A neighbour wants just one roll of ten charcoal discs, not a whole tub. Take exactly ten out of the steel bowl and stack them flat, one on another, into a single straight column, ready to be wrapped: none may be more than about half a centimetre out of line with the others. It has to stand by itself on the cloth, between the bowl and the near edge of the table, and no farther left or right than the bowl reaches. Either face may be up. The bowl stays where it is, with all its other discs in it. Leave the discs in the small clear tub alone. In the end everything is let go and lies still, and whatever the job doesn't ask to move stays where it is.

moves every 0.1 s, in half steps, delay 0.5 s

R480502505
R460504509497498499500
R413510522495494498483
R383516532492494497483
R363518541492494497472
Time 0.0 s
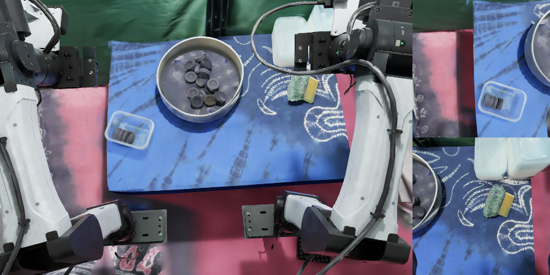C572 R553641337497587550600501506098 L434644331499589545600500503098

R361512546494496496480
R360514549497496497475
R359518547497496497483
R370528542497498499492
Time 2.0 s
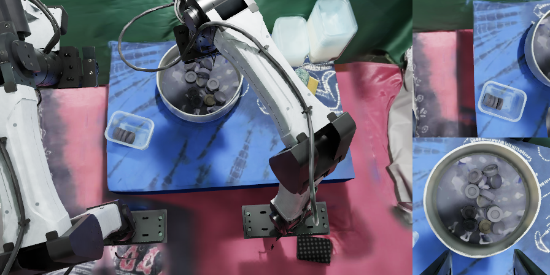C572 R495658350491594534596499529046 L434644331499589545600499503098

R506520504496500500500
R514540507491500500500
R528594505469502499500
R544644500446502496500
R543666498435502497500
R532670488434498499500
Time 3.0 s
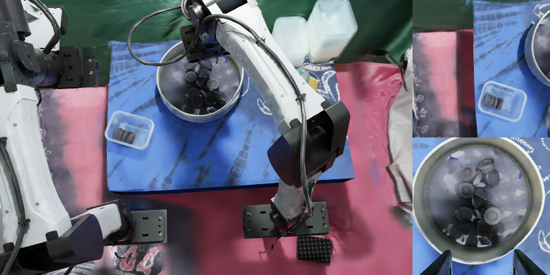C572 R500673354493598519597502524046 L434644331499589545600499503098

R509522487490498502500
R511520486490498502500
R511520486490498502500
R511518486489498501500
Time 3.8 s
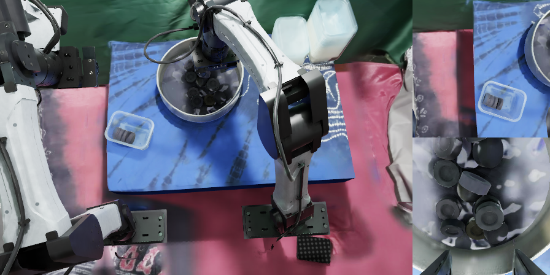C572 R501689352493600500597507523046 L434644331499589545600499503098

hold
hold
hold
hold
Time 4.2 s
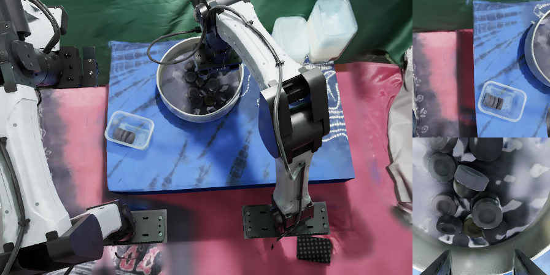C572 R502690351492600497597509524046 L434644331499589545600499503098

R497524503502500490500
R495546504502500481500
R495566504502500481500
R495572504505500482500
R496544502505500487500
R498518501504502489500
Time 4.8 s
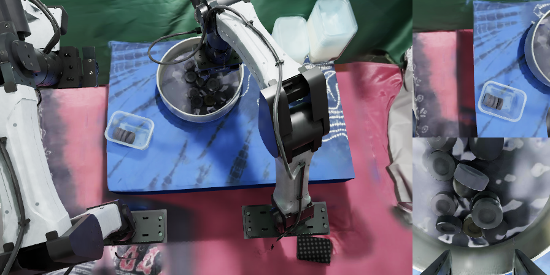C572 R502691351492600496597509524046 L434644331499589545600499503098

R495500502506502493500
R493496503505502496500
R492498502
R490496502
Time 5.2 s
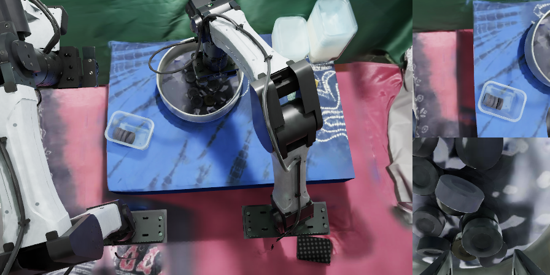C572 R503702352499600495597502525046 L434644331499589545600499503098

R493496503
R495496504
R498508505
R498520505
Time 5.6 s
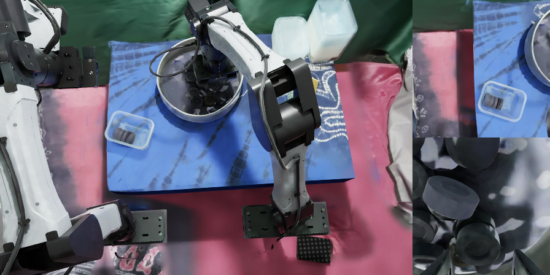C572 R503703352501600496597500525046 L434644331499589545600499503098

R498522501
R503522492
R503516492497500499479
R503510492497500499479
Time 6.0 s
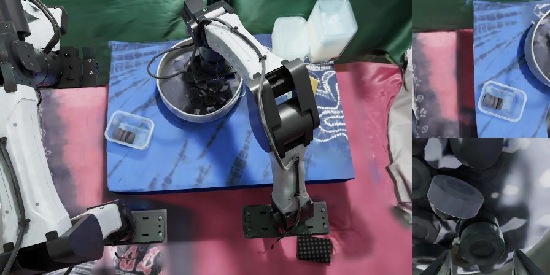C572 R502703352502600497597499524046 L434644331499589545600499503098

R503508492497498499490
R501506493497498499495
R501506493497498499495
R501506493497498499495
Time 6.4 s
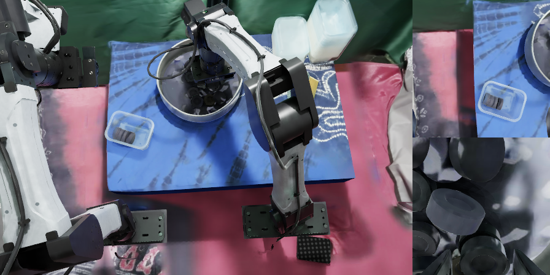C572 R502705353502600499597499524034 L434644331499589545600499503098

R501476502503500503505
R499446512509500505500
R497422503509494505500
R493398499510490507500
R488396459512474508500
R483404415510458507500
R481440372504440505500
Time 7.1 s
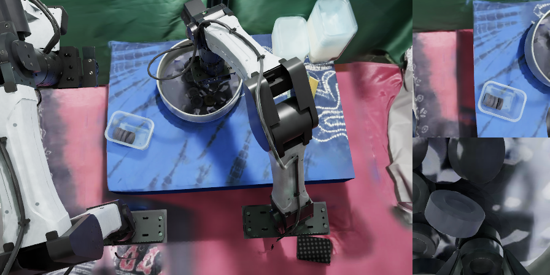C572 R502705352502600498597498524030 L434644331499589545600499503098

R481480357502430504500
R484524360502426504500
R483548371504426505500
R488564396502436505500
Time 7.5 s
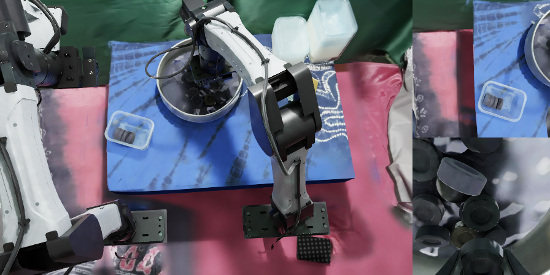C572 R502695345503600497595498532030 L434644331499589545600499503098

R492572420502446505500
R496556453502464505500
R496534473502476504500
R493506494503486507500
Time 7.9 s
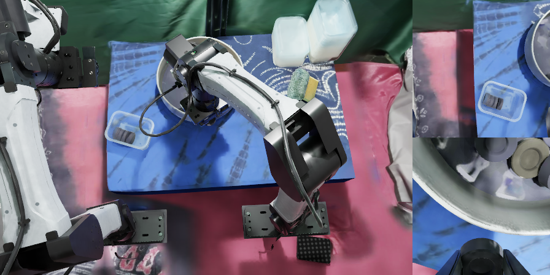C572 R499699319504600497576499565030 L434644331499589545600499503098

R492492502503492507500
R493488503502494505500
R491486504502496505500
R491486504502496505500
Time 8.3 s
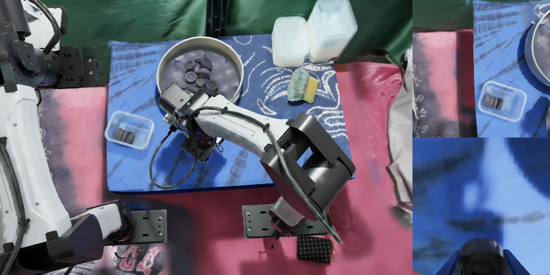C572 R499713308505600497560499580030 L434644331499589545600499503098

R492486506503496507500
R491486504503496507500
R491486504502498505500
R493492503
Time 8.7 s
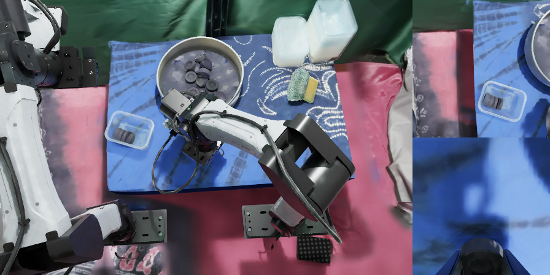C572 R499713307505600497558499581030 L434644331499589545600499503098

R495494502
R495496504
R495496504
R495496504
R495496504
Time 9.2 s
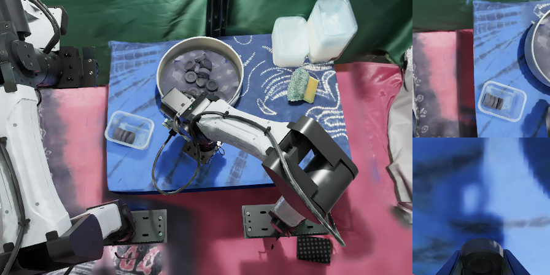C572 R499712308503600499557499582030 L434644331499589545600499503098

R495496504
R497496503
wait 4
R502512495
R505524491
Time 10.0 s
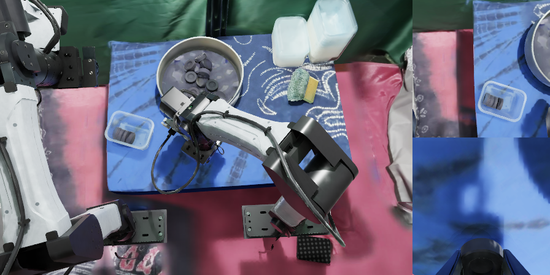C572 R498712308503600499557499582030 L434644331499589545600499503098

R506532489
R515540480496500495500
R517534479495500494500
R517528479495500494500
R516524482495500494500
R516522482494500492500
R516522482495500494500
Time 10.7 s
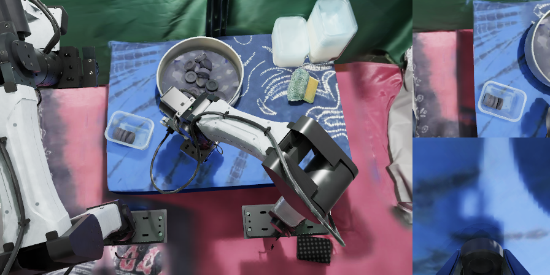C572 R497713309500600502557499582030 L434644331499589545600499503098

R515522484495500494500
R514518487495502494525
R507512492496502495525
R506508493498502496513
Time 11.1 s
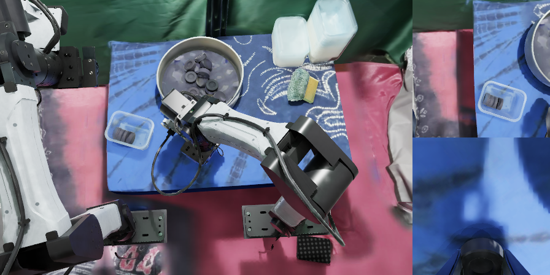C572 R497714309500600502557499582030 L434644331499589545600499503098

R505506496
hold
hold
R493474508501500502500
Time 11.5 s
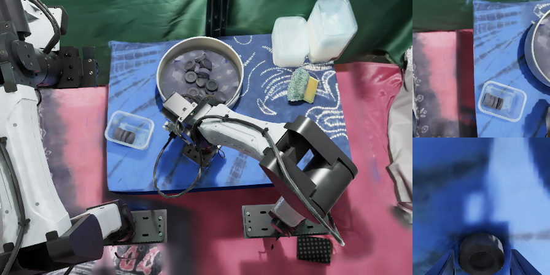C572 R498716307502600500556499583054 L434644331499589545600499503098

R484448514504500505500
R484406542505510506500
R481370570509522511500
R491366605512536512495
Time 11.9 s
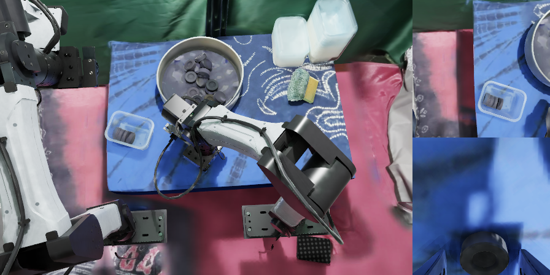C572 R499717307503600499557499582054 L434644331499589545600499503098

R502378629511546510495
R511410644507552506493
R516442651501554502500
R517476644501546502500
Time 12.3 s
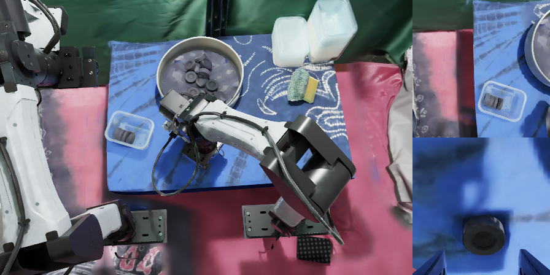C572 R499707309506600496559499581054 L434644331499589545600499503098

R515494638503540503500
R511504601503526503500
R509506568503516503500
R506498537503508503500
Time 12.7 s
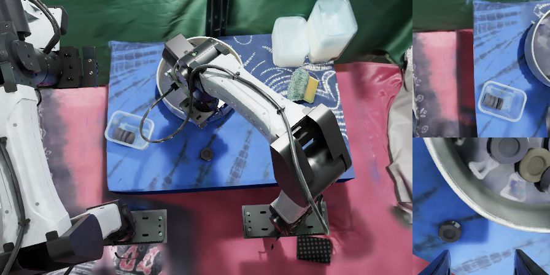C572 R500692330503600498579499562046 L434644331499589545600499503098

R505488524505504502500
R505486520505504502500
R504486518503504503500
R504486518
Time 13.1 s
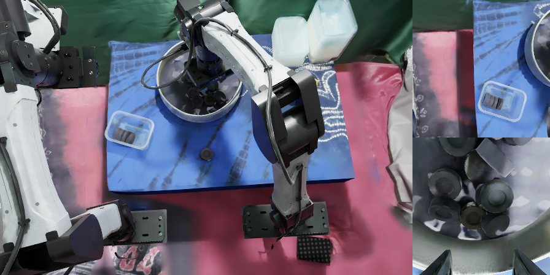C572 R501695347503600496588499548046 L434644331499589545600499503098

R504486518
R506490513
R504496505
hold
hold
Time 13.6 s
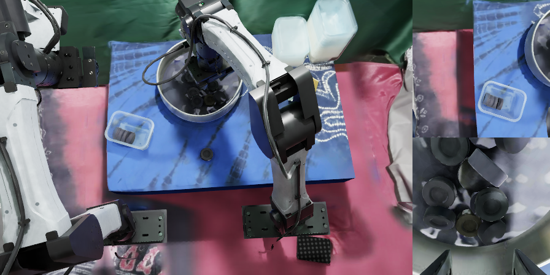C572 R501694349503600497588499547046 L434644331499589545600499503098

hold
R499522507
R498548514
R499568512
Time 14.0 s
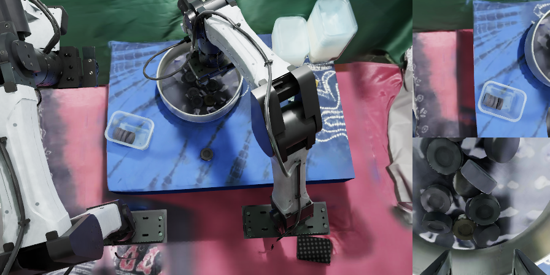C572 R502693351502600498589499546046 L434644331499589545600499503098

R504582500
R508562490494498496500
R509536487494498496500
R508516488
R505512491
R505512491
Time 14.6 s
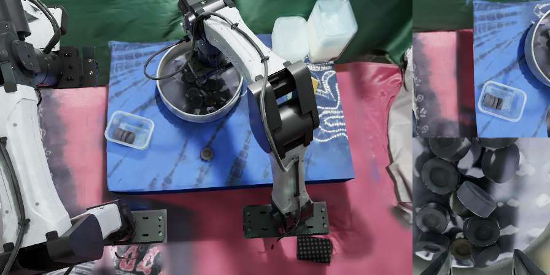C572 R501701354501600500589499545046 L434644331499589545600499503098

R505512491
R505512491
R504506494
R501514497
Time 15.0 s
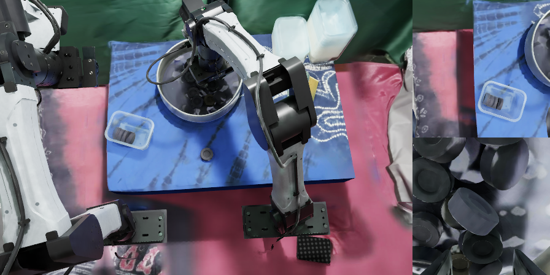C572 R501704354501600499589499545046 L434644331499589545600499503098

R500524500
R502522499
R503516497
R501510497499500498479
R499508498500500500479
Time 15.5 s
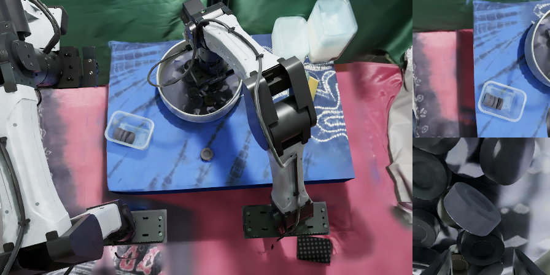C572 R502706353502600498589499545046 L434644331499589545600499503098

R499506498500500500490
R499504498499500498495
R501504497499500498495
R499504498500500500495
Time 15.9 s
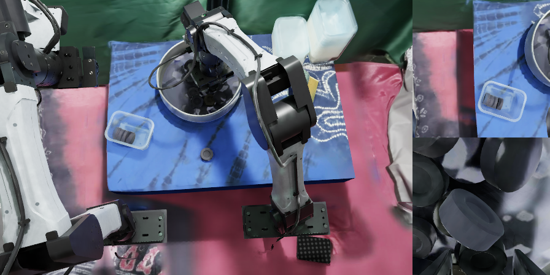C572 R502708353502600498589499546034 L434644331499589545600499503098

R494474507503500503505
R490444516509500505500
R491420509509496505500
R487400506511492506500
R487398457509480505500
R486398416506470504500
R481420372506458504500
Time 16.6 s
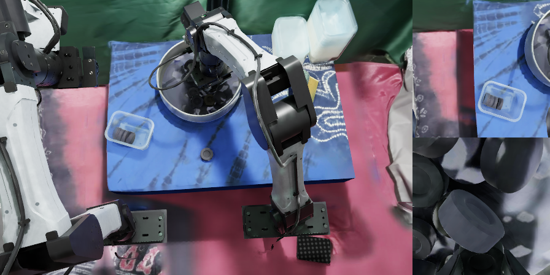C572 R502708352502600498589499546030 L434644331499589545600499503098

R476452351503450503500
R479498347503448501500
R478526356504450505500
R485554381503458503500
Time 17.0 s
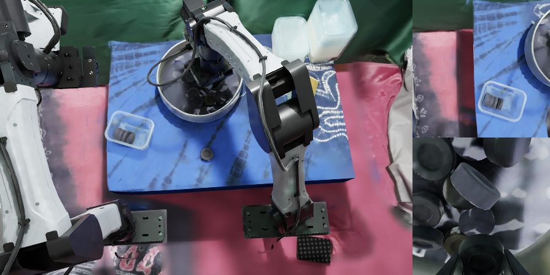C572 R502697347503600497586499550030 L434644331499589545600499503098

R490568406503464503500
R494556443503476503500
R497536464501484502500
R494506487504492505500
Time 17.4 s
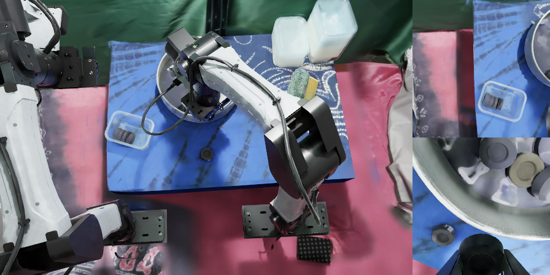C572 R499697321504600497570500572030 L434644331499589545600499503098

R492492493504494505500
R492486497504496505500
R490484498504496505500
R490484498504496505500
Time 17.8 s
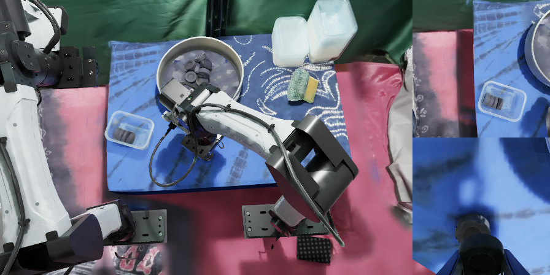C572 R499709309504600497559500581030 L434644331499589545600499503098

R490484498504496505500
R491486500504496505500
R494490501
R496494502
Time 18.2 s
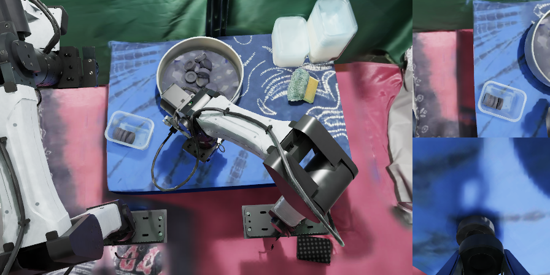C572 R499710308505600497558500581030 L434644331499589545600499503098

R498496501
hold
hold
hold
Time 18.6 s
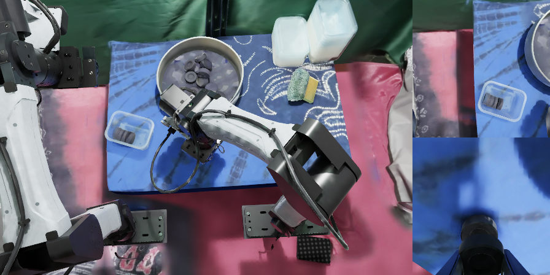C572 R498709308503600499557499582030 L434644331499589545600499503098

hold
R502510499
R503522497
R505530496
R511536491
R509528491
R509520491496502495500
R509516491496502495500
R510516493496502495500
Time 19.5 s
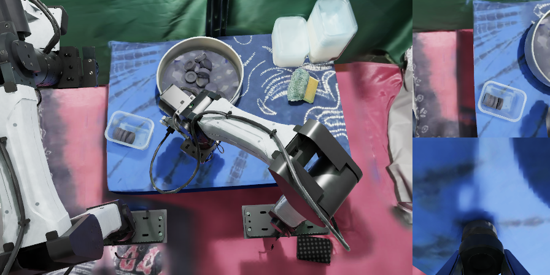C572 R498710308501600501556499583030 L434644331499589545600499503098

R510516493496502495500
R508516494496502495500
R506514495
R505512498
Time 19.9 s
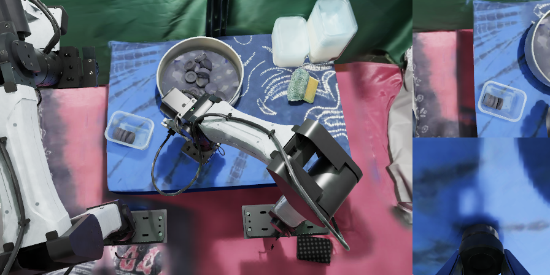C572 R498711308500600501556499583030 L434644331499589545600499503098

R504508498499500498525
R502504499499500498525
R502502499499500498513
hold
hold
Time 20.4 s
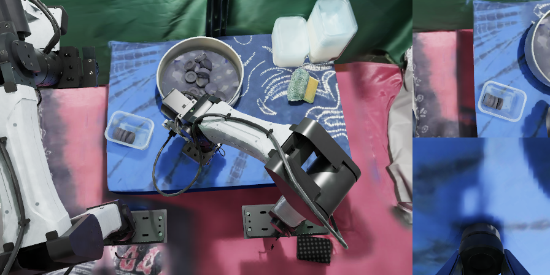C572 R499713307502600499556499583030 L434644331499589545600499503098

hold
R493468508502502504500
R484438514504504505500
R471398557506530508500
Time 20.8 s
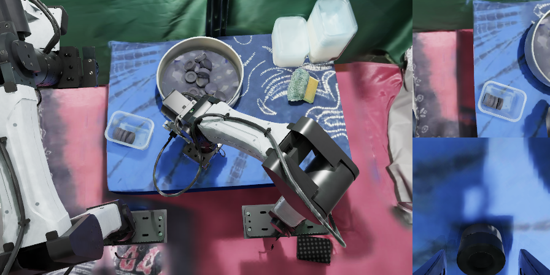C572 R499714307502600499556499583054 L434644331499589545600499503098

R459370598510558513500
R459388635509590511492
R465426650504610505492
R471472649500610500495
R472494647500604500500
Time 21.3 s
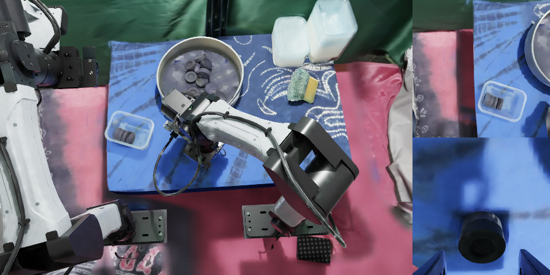C572 R499708308505600497558500582054 L434644331499589545600499503098

R481504612501576502500
R488508580503552503500
R494500540503530503500
R497492523503518503500
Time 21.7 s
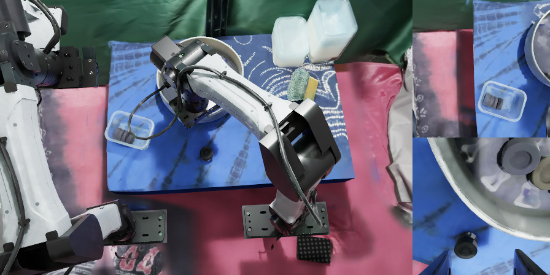C572 R492694331502600498589499547046 L434644331499589545600499503098

R501488517503510503500
R500488515503508503500
R500488515503506503500
R500488515503506503500
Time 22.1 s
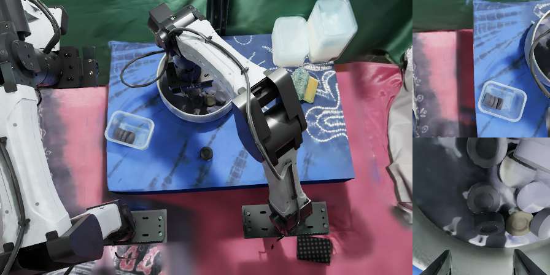C572 R489697344503600496598498518046 L434644331499589545600499503098

R501490513
R503496507
hold
hold
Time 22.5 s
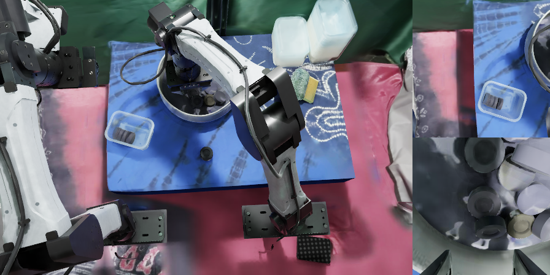C572 R488697345503600497599498515046 L434644331499589545600499503098

hold
hold
hold
R501524506
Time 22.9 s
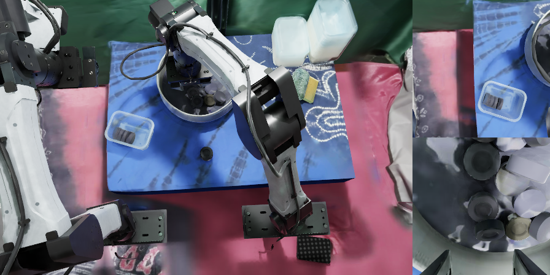C572 R489696346502600498599499513046 L434644331499589545600499503098

R501550513
R502574510
R510588498494498496500
R511564491492498497500
R510536489494498496500
R507516490
R505512491
R505512491
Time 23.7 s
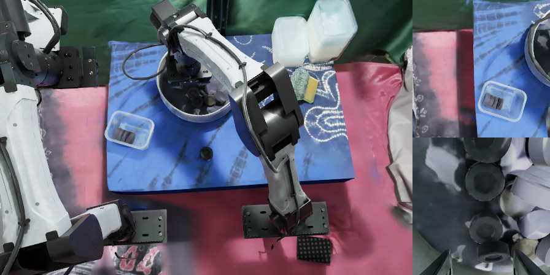C572 R488704350500600500599500512046 L434644331499589545600499503098

R505512491
R505510491
R502506495
R501514497
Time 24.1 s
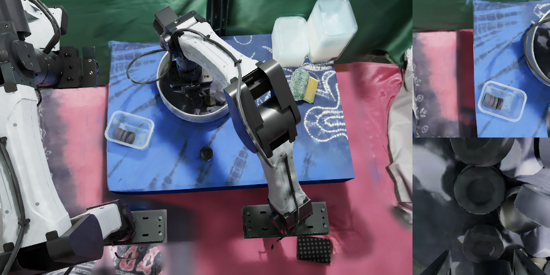C572 R488707349501600498599499511046 L434644331499589545600499503098

R499524498
R501522497
R502516495
R501510497499498498479
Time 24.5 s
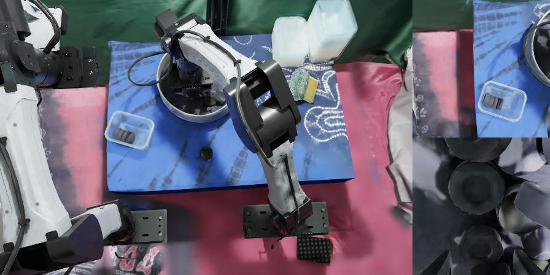C572 R489708348502600497599499511046 L434644331499589545600499503098

R501508497499498498479
R499506498499498498490
R499506498499498498495
R499506498499498498495
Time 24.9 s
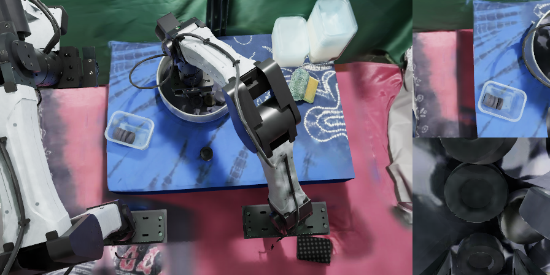C572 R489711349501600498599499512046 L434644331499589545600499503098

R499506498499498498495
R491488515501500502505
R485472529503500503500
R482436528507494506500
